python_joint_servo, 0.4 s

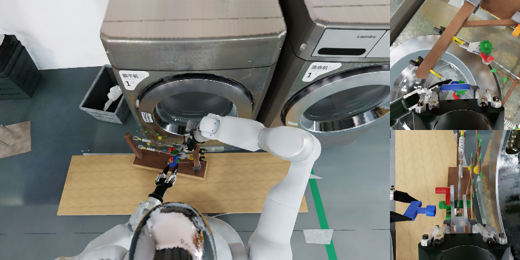R joints 60 71 -111 91 94 -21 -26, 509 33 427, 8 47 -88, 98 -19 0, 30. L joints 72 -39 12 -127 118 21 28, 419 78 424, 91 -38 -17, 21 77 -60, 52. Camera 41 -41 1491, 47 1 -88, -3 -100 -2
right.servo_j([1.039, 1.240, -1.930, 1.583, 1.636, -0.370, -0.453])
right.gripper.move(0.030)
left.servo_j([1.264, -0.676, 0.215, -2.223, 2.059, 0.359, 0.483])
left.gripper.move(0.052)

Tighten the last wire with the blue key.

right.servo_j([1.039, 1.240, -1.930, 1.581, 1.638, -0.370, -0.454])
right.gripper.move(0.000)
left.servo_j([1.266, -0.675, 0.218, -2.215, 2.060, 0.353, 0.498])
left.gripper.move(0.011)
